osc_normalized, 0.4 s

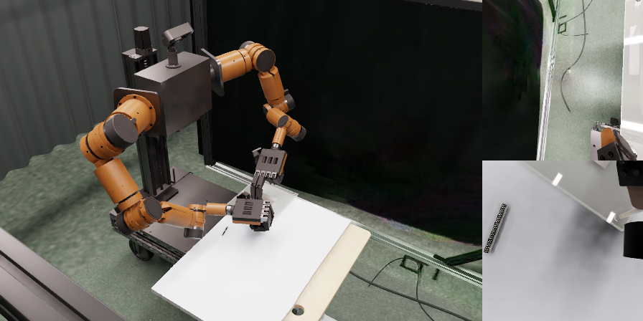R 497 -124 38, 6 28 -96, -98 18 -1, 0, tips -92 -86 135, -85 -94 128, -43 -76 99, -37 -90 43, -19 -109 34. L 339 156 32, -9 41 -91, 72 -61 -35, 151, tips -95 46 167, -185 205 101, -161 229 98, -37 91 43, -18 109 35. Camera 1210 -1358 1351, -46 68 -56, 83 56 0

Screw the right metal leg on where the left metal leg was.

[0.006, -0.027, -0.004, -0.003, -0.013, -0.410, 1.00, 0.007, -0.002, -0.004, 0.000, 0.005, -0.013, 0.000, -0.003, 0.006, 0.000, 0.000, 0.000, 0.000, 0.000, 0.000, 0.000, 0.000, 0.000, 0.000, 0.000, 0.000, -1.00, 0.000, 0.000, 0.000, 0.000, 0.000, 0.000, -0.005, 0.006, 0.000, 0.000, 0.000, 0.000, 0.000, 0.000, 0.000]
